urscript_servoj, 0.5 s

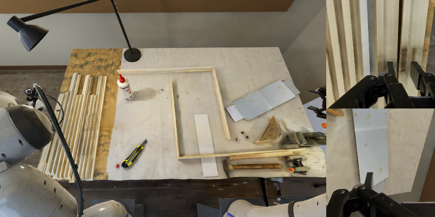R joints -8 16 -42 -124 77 124 -34, 508 -647 194, 69 28 -67, 62 25 74, 89. L joints 23 28 18 -120 -19 141 54, 420 669 35, -2 -9 -100, 0 100 -9, 30. Camera 104 66 926, 44 0 -90, -1 -100 0
servoj([-0.1325, 0.2743, -0.7266, -2.1643, 1.3369, 2.1635, -0.5927]) # right
rq_move(1) # right
servoj([0.4081, 0.4815, 0.3209, -2.0995, -0.3266, 2.4595, 0.9460]) # left
rq_move(170) # left

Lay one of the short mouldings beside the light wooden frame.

rq_move(0) # right
servoj([0.4351, 0.5271, 0.2971, -2.0764, -0.3657, 2.4935, 0.9810]) # left
